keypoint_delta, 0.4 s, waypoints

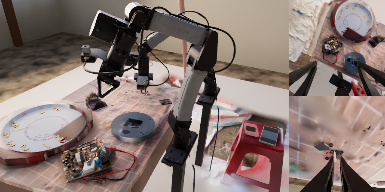R -9 630 1172, -2 100 0, -100 -2 5, 18. L -131 348 676, -46 89 0, -2 -2 100, 98. Camera 644, 0 50 87, 100 1 0

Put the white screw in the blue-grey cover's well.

R502499503492500500516502499
